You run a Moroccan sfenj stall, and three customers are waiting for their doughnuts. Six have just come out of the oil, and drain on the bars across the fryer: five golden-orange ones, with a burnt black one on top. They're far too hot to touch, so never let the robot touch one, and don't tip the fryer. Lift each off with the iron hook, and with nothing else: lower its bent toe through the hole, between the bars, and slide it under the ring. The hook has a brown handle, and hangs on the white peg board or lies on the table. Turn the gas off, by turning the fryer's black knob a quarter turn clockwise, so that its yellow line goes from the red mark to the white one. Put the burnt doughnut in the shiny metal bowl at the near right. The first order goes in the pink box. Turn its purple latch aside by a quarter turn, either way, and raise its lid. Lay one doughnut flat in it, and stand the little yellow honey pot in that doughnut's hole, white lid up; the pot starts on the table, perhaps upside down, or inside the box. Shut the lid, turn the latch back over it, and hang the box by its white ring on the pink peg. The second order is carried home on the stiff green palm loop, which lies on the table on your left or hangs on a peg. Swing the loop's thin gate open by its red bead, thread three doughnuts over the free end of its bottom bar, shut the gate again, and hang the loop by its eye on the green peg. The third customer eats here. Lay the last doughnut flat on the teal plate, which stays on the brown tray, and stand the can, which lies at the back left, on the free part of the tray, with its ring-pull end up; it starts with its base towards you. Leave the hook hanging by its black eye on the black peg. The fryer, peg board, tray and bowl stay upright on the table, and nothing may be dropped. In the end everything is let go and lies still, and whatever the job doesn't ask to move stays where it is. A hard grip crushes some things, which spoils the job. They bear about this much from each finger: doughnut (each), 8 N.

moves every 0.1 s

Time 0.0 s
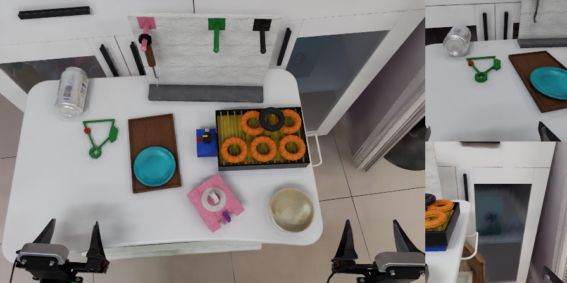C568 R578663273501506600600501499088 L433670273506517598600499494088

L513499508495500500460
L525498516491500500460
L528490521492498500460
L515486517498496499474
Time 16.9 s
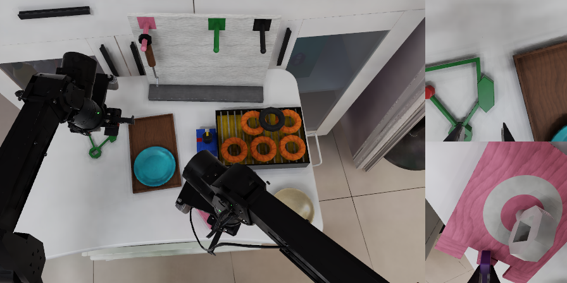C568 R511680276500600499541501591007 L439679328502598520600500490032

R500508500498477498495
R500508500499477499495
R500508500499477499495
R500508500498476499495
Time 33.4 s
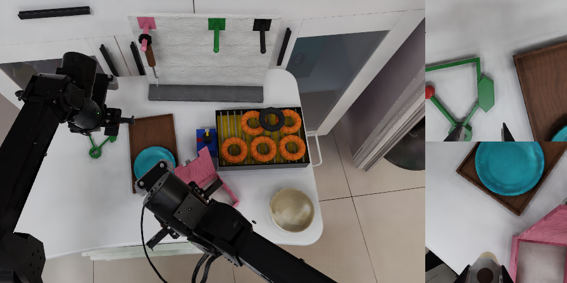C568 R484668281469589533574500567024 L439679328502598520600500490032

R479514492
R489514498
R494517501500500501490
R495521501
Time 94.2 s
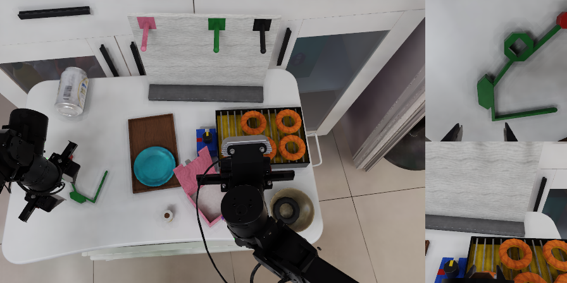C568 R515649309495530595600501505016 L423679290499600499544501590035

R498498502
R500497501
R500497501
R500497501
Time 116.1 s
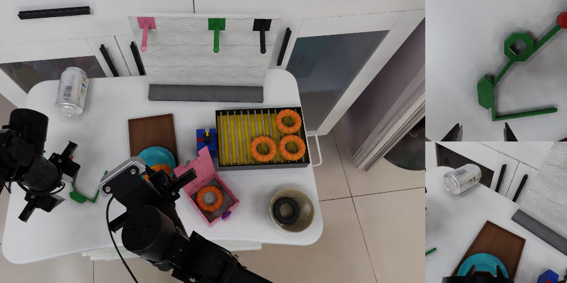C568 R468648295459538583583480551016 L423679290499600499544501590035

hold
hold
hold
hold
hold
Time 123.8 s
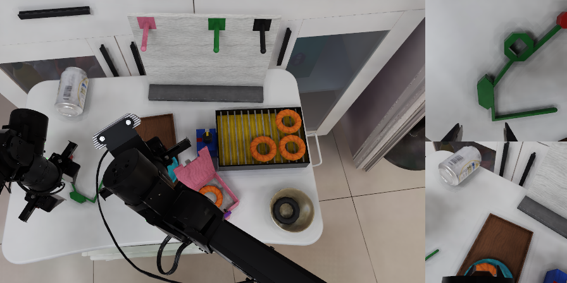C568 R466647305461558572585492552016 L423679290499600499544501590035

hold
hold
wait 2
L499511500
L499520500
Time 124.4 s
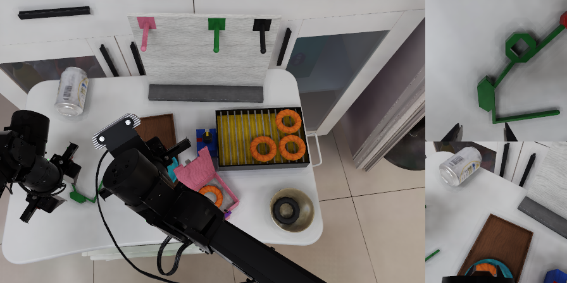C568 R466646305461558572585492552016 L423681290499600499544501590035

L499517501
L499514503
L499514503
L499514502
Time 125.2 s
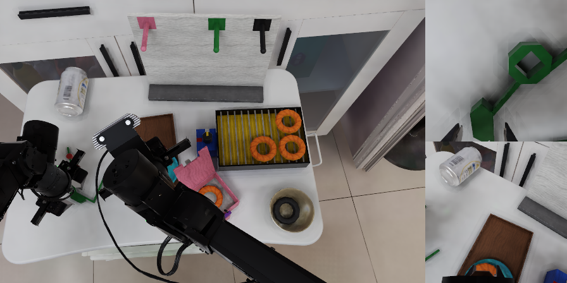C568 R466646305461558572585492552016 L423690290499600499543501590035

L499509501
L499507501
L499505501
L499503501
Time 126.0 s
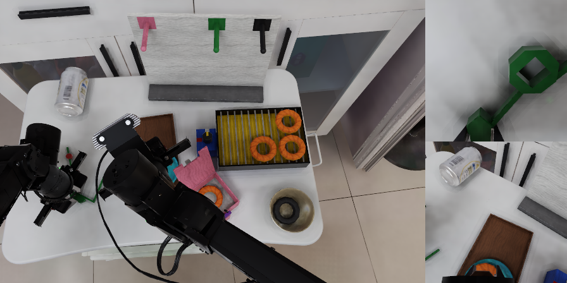C568 R466646305461558572585492552016 L423693290500600500543501590018

L499500500500500500483
L500500500500500500483
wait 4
R512493506502503501490 L500493500
R524485511504506502490 L500485500
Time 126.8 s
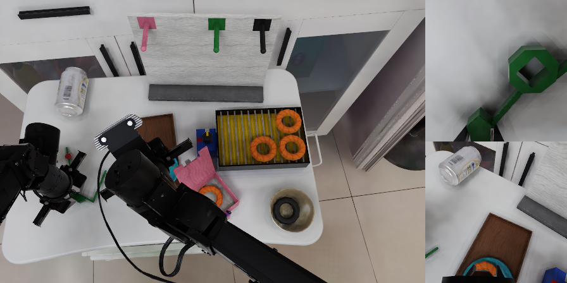C568 R468646305462557573585492551016 L422692290500600499543501590018

R530480516505508503490 L500480500
R532478519506509503490 L506482502504504499490
R532481517505509502490 L512486505508507498490
R530482515504508502490 L516488508510509497490
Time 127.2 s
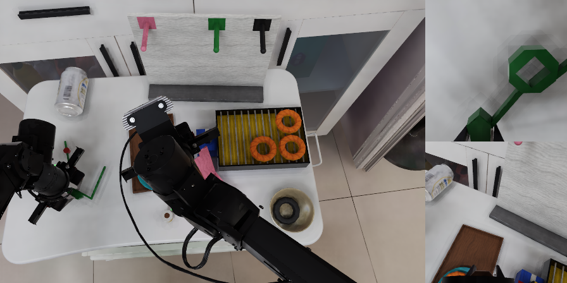C568 R478638311467551579590493543016 L423686291500600504546497589018

R533485513505508503490 L518489511511510496490
R537489512505508503490 L517488511512510496490
R535491511505508502490 L516488511512510497490
R535497506505508502490 L517488511512510497490
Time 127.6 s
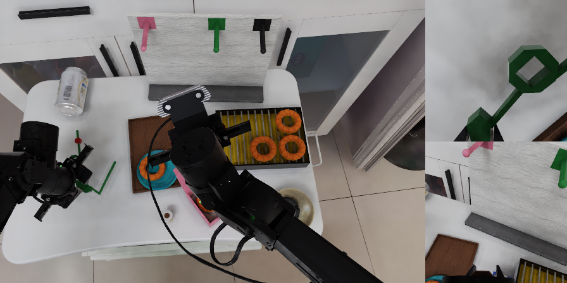C568 R493634315473545585594494533016 L430682295506598518557482580018

R536504501505508503490 L518488512512510496490
R535508499505508503490 L517488512511510496490
R535508498506508503490 L517487512512510496490
R536509498506509503490 L518487511512510497490
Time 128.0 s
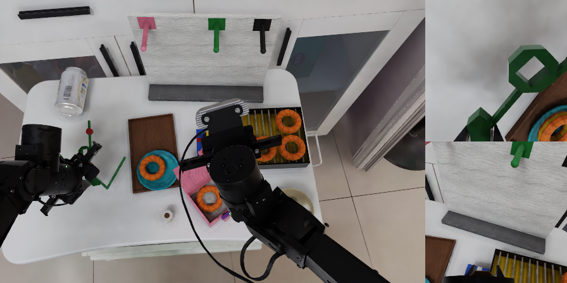C568 R505637314479541589597495525016 L435679298511595528564471571018

R534509498506509503490 L518487511512510497490
R534509497506509504490 L518487512512510496490
R535510497505508504490 L518486512513510496490
R535510497505508504490 L518486512513510496490
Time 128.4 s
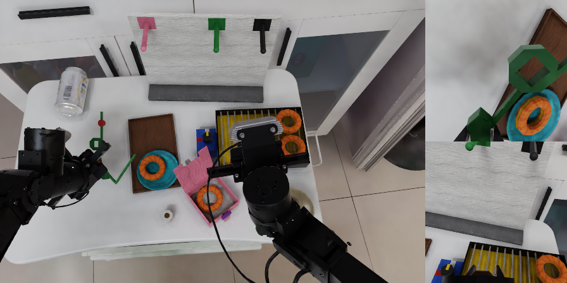C568 R520642311488534593599497514016 L442675301519590540571459557018

R532515497505508503490 L518485513513511496490
R530520497505508503490 L520485513514512496490
R525520498504507503490 L518485512513510497490
R514509501503504502490 L520483513514512496490
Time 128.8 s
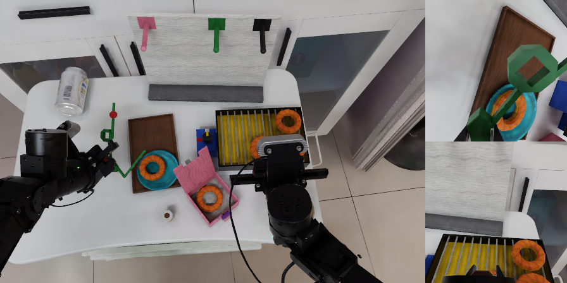C568 R530649309494530595600498507016 L447672304527584548575451544018

R505500502502502502490 L523480515516514495490
R501498502 L526479516518515495490
L527478516519515495490
R501502501 L527477516520515495490
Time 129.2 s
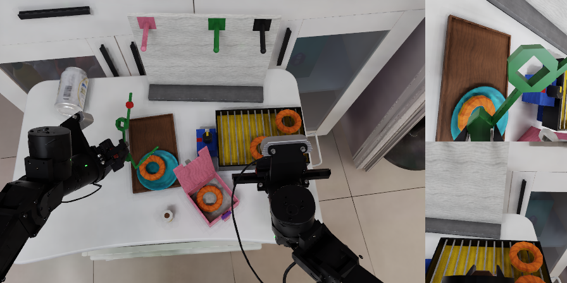C568 R531649310495528596600500506016 L456666310541571558578440518018

R501502501 L527476516520516495490
L527475515520516495490
L527477515519516495490
L527478514518516495490
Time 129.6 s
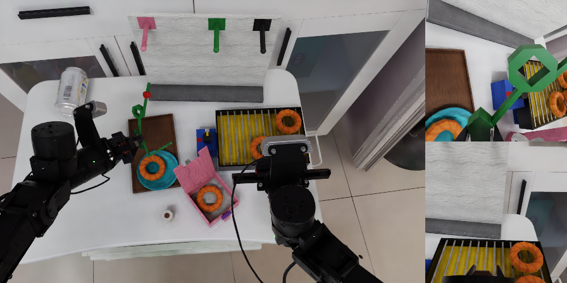C568 R531649310495528596600500505016 L465660315555556562576435491018

L527478514519516495490
L527476514520516495490
L527474514520516495490
L527473513520516494490
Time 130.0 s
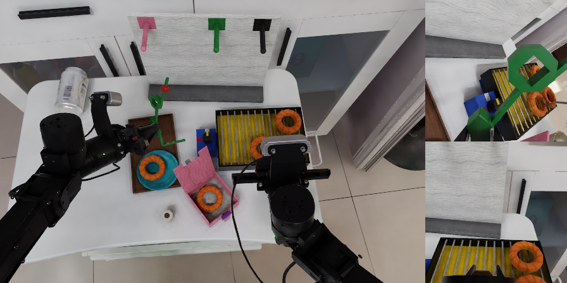C568 R531649310495528596600500505016 L474655320569540560568435465018

L526473512520516494490
L526473512520516495490
L526473511521516495490
L526473510521516495490
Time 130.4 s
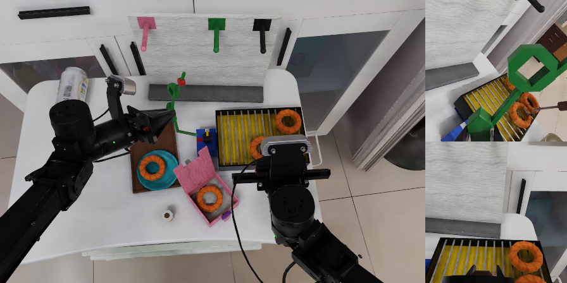C568 R531649310495528596600500505016 L482649325580526554558440444018

L526474510520516495490
L524475509519514495490
L520478506517513496490
L516481504515511496490
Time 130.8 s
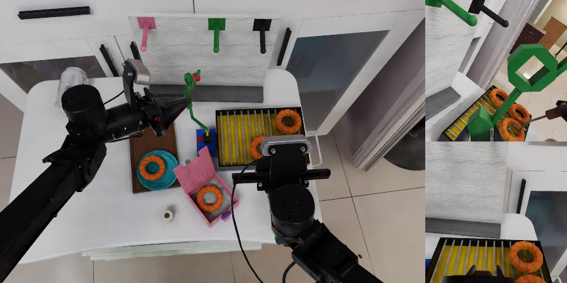C568 R531649310495528596600500505016 L491643329590511543543451424018

L510485502510507497490
L509487501509506498490
L509487501509506498490
L509488501509506498490
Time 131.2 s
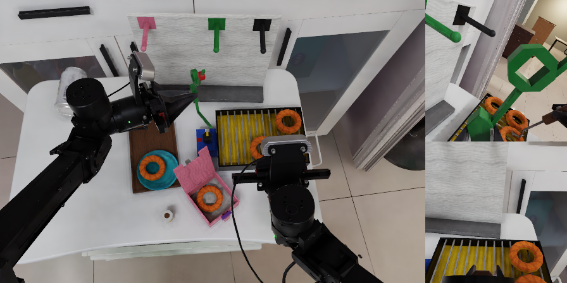C568 R531649310495528596600500505016 L494641331592506538537456418018

L508489501508505498490
L507488501508505498490
L507488501508505498490
L507489501507505498490
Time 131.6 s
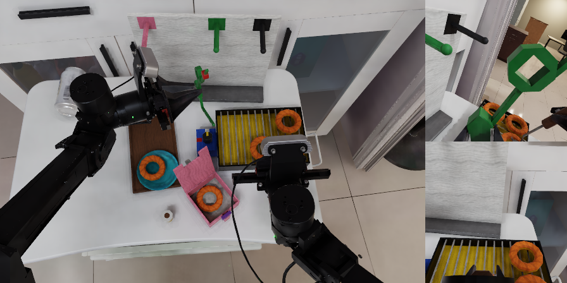C568 R531649310495528596600500505016 L496639332594502534532461414018

L505491499506504499490
L503493498504502499490
L502493498504501499490
L501493499503501499490
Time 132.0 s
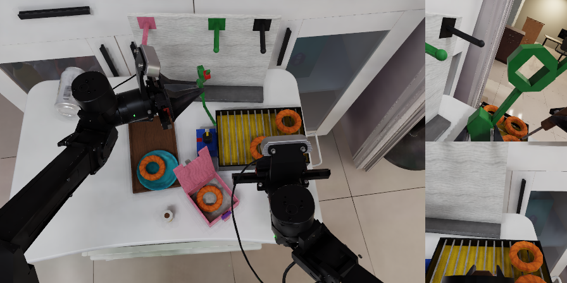C568 R531649310495528596600500505016 L497638332595501532531462413018

L501494499503501500490
L501494499
L501496499
L501497499
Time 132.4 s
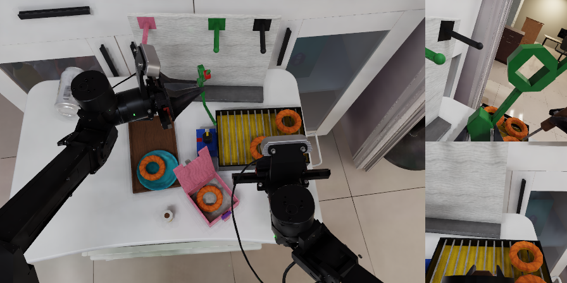C568 R531649310495528596600500505016 L497638332595501532530464412018

L500498499
hold
hold
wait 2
R500505500
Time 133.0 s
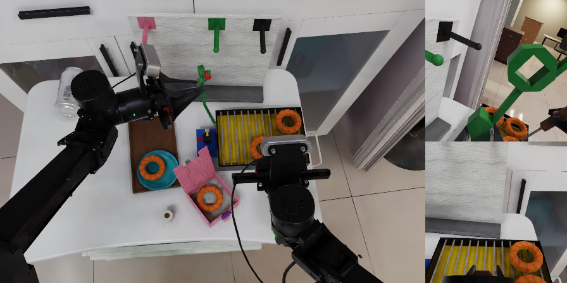C568 R531649310495528596600500505016 L497637332595501532530464411018

R500509500
R500517500
R499522500
R499517502
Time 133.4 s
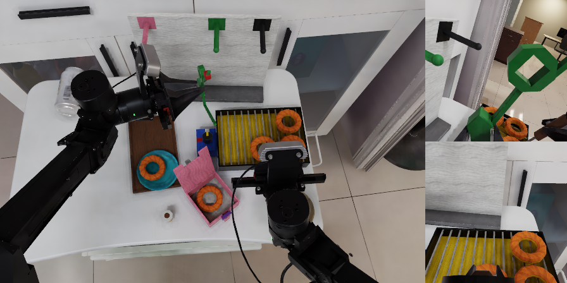C568 R531657310495529596600499505016 L497637332595501532530464411018

R499508503
R499500508
R499499512
R498498515
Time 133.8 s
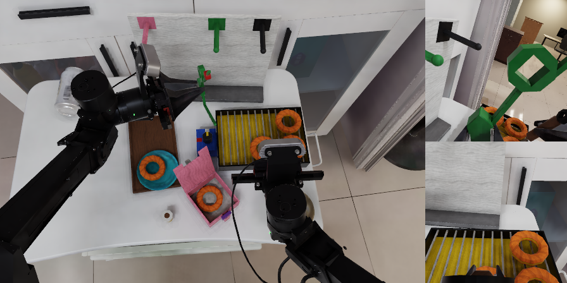C568 R531658313496528596600500504016 L497637332595501532530464411018

R497496515
R497491509
R497484504
R498476492506499500490
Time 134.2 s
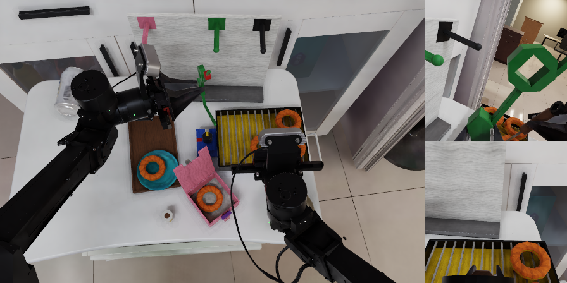C568 R531655316496527596600501504016 L497637332595501532530464411018

R499470481513499500490
R500470477515500500490
R501472478513500500490
R502474478511500501490
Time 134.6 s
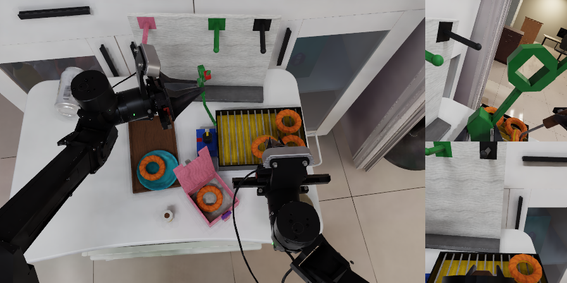C568 R531647309495514599600501505016 L497637332595501532530464411018

R501476478510500500490
R501484487507500500490
R500491495503500500490
R500497499
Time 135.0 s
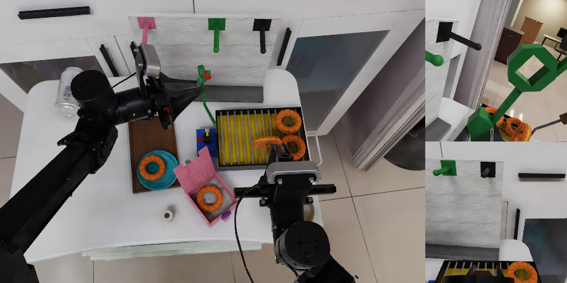C568 R532641303496505600600502504016 L497637332595501532530464411018

R500497500
R499498500
R499498499
R499497500
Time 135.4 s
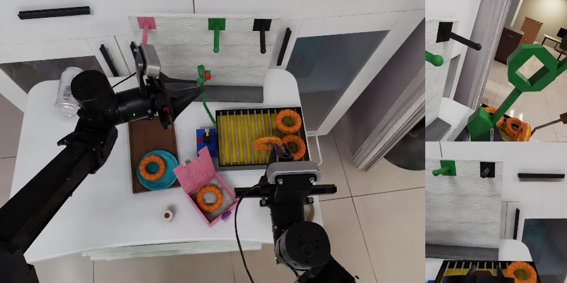C568 R532641303496505600600501504016 L497637332595501532530464411018

R499498500
hold
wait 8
R494491497500498500490
R488482494500496500490
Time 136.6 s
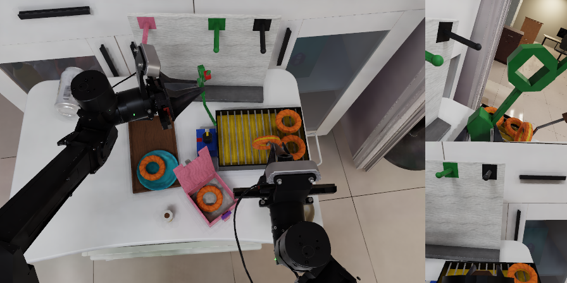C568 R531640303495505600600501505016 L497637332595501532530464411018

R479468489500492500490
R474462486498490499490
R470459484498489498490
R470461484497490498490
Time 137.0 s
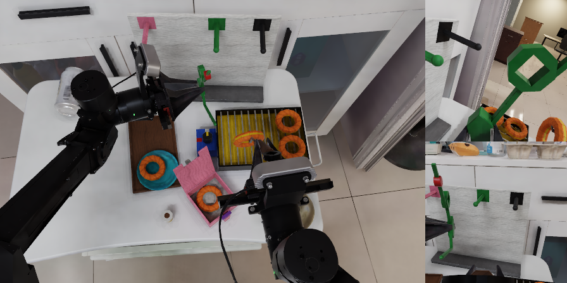C568 R520622297482504598598502518016 L497637332595501532530464411018

R470462486497490498490
R471461487497490498490
R480478495497493498490
R488496502497496498490
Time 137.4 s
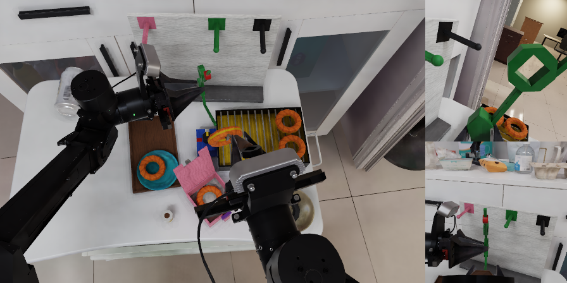C568 R510608293470506595595501530016 L497637332595501532530464411018

R493505506498499498490
R495501506
R496498506
R496498506499499501490
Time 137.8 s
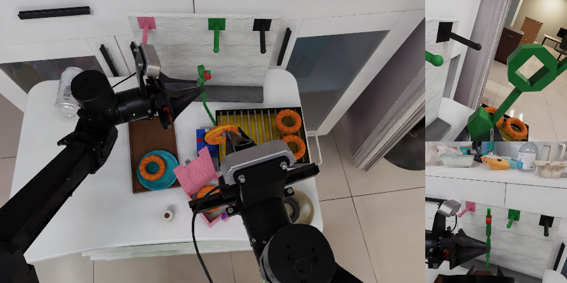C568 R509607295470507595595500530016 L497637332595501532530464411018

R497500504
R498501502
R499502502
R499502502
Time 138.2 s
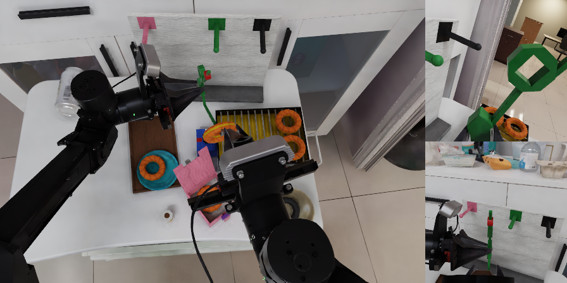C568 R508607296469508595595500531016 L497637332595501532530464411018

R499502502
hold
hold
hold
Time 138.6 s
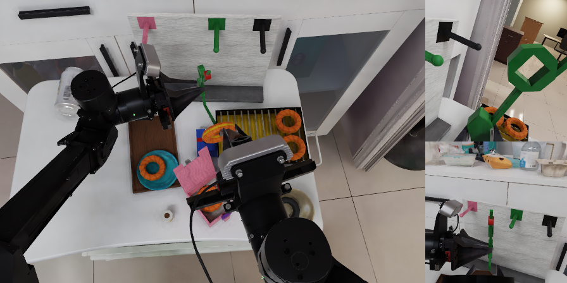C568 R508608296469508595595501531016 L497637332595501532530464411018

hold
R498504509
R496508518
R495510523
R494508523
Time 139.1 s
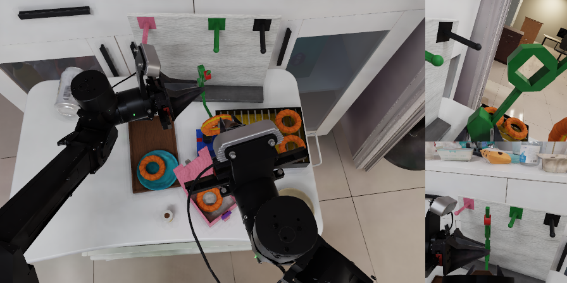C568 R507612303470510595595500531016 L497637332595501532530464411018

R496504516
R498504510500499500490
R499504507
R499505508499499500490
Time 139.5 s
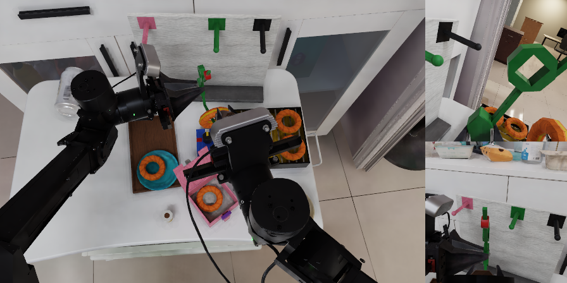C568 R506614307469510594595500531016 L497637332595501532530464411018

R500508505
R500510502
R500510500
R500506500
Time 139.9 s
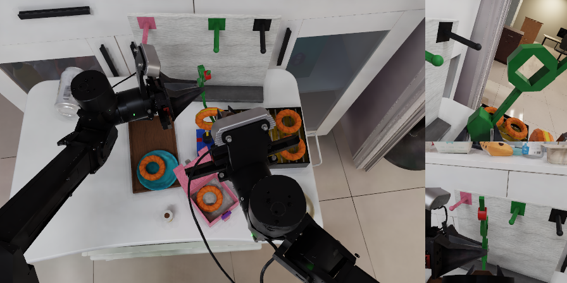C568 R506617309468511594595500532016 L497637332595501532530464411018

R500505500
R500507500
R500509500
R500509500
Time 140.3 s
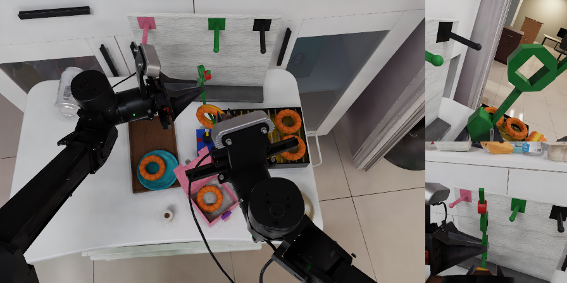C568 R506619308468511594595501532016 L497637332595501532530464411018

R500507500
R500504500
hold
hold
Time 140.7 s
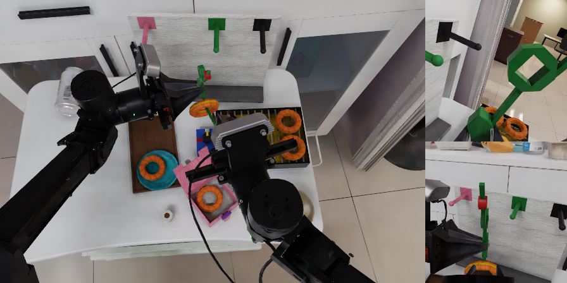C568 R506621308468511594595501532016 L497637332595501532530464411018

hold
hold
hold
hold
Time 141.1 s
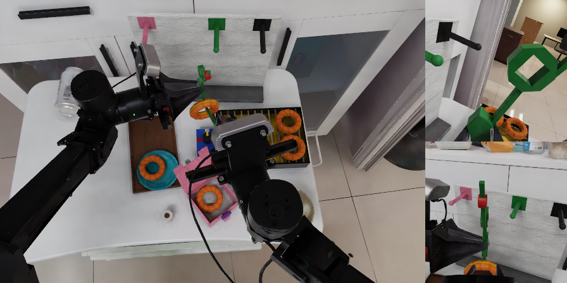C568 R506621308468511594595501532016 L497637332595501532530464411018

hold
hold
hold
hold
